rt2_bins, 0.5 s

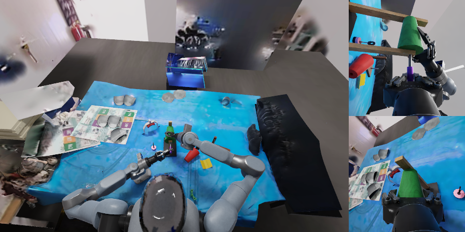R 568 22 219, 52 46 -72, 7 -86 -50, 78. L 439 -3 228, 46 -86 22, -1 24 97, 19. Camera -56 -20 1242, 62 1 -79, 6 -100 3

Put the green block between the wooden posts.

0 128 128 128 128 128 128 65 140 129 128 128 128 128 239
